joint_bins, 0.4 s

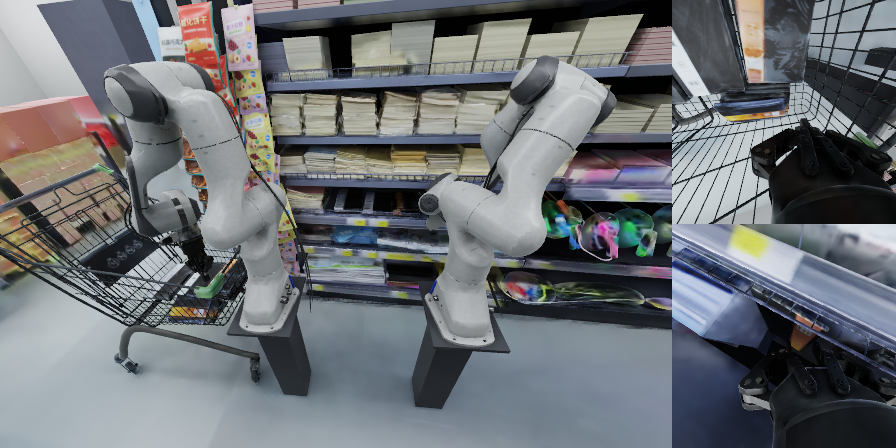R joints 119 -35 -126 -150 -155 120 110, 528 -358 37, 79 -33 -52, 3 87 -49, 42. L joints 65 10 7 -157 25 146 -122, 57 594 -1, -33 -22 -92, -14 -95 28, 1. Camera -526 -7 689, 80 11 -58, 10 -99 -6

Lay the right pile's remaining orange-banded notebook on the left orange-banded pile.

142 132 122 124 131 109 122 123 128 128 128 128 128 128 128 3
